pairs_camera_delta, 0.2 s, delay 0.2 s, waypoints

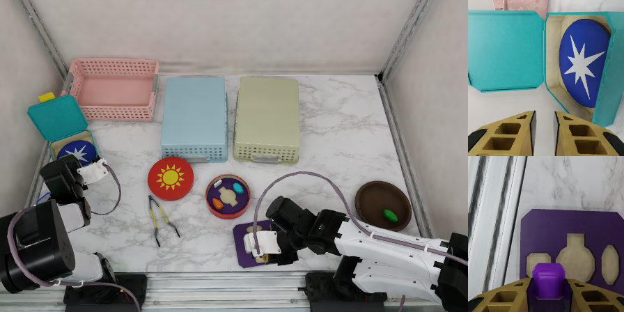R 80 245 915, -48 43 76, -19 -90 39, 24. L -463 17 999, -37 -51 78, 16 79 59, 14. Camera 969, 1 -51 -86

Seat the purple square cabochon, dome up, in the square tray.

R: position x=+1 y=+0 z=+8 rotation rx=+1.8 ry=+0.4 rz=+1.5 grip=-24 | L: position x=+1 y=+0 z=+1 rotation rx=+0.2 ry=-0.2 rz=+0.3 grip=-1
